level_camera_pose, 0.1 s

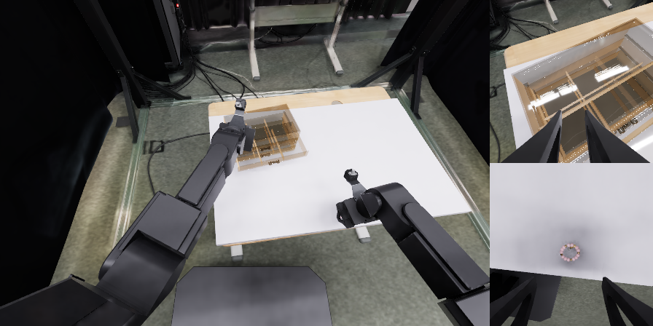R 305 619 185, -3 100 7, 97 1 25, 69. L -9 551 436, 20 65 73, 97 0 -26, 25. Base. Camera 689, 0 86 50, 100 0 0
R576655296497600507597501525069 L498638359520565573597500474025 B500500500

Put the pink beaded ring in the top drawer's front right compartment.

R576655297497600507597501525070 L498639358519566572597500474025
